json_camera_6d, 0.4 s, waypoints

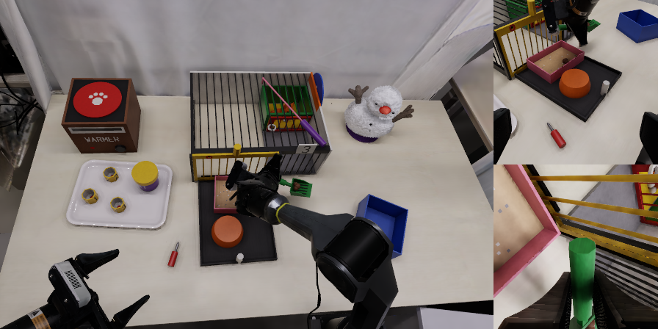R 69 39 870, 29 -13 95, 38 -89 -24, 16. L -225 211 588, 63 -27 73, 65 69 -31, 99. Camera 867, 10 -48 -87
{"right": {"position": [0.069, 0.039, 0.870], "rotation": [-0.878, -0.433, 0.206, 0.383, -0.892, -0.241], "gripper": 0.016}, "left": {"position": [-0.225, 0.211, 0.588], "rotation": [0.420, -0.673, -0.608, 0.653, 0.690, -0.312], "gripper": 0.099}}

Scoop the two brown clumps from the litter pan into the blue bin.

{"right": {"position": [0.132, 0.037, 0.866], "rotation": [-0.796, -0.567, 0.214, 0.517, -0.819, -0.249], "gripper": 0.000}, "left": {"position": [-0.225, 0.211, 0.588], "rotation": [0.420, -0.674, -0.607, 0.654, 0.689, -0.312], "gripper": 0.100}}
